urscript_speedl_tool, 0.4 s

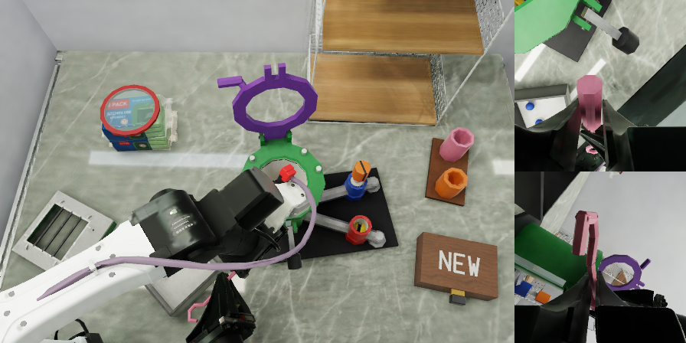R -82 728 141, -40 26 88, -54 -84 0, 5. L -28 690 181, 39 90 21, 62 -9 -78, 20. Camera 869, -3 90 43, 100 3 0

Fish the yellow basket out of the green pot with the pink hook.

speedl(in_tool([0.003, 0.002, 0.000, 0.01, 0.00, 0.00]), a=5) # right
rq_move(166) # right
speedl(in_tool([0.000, -0.001, 0.000, 0.00, 0.00, 0.00]), a=5) # left
rq_move(255) # left
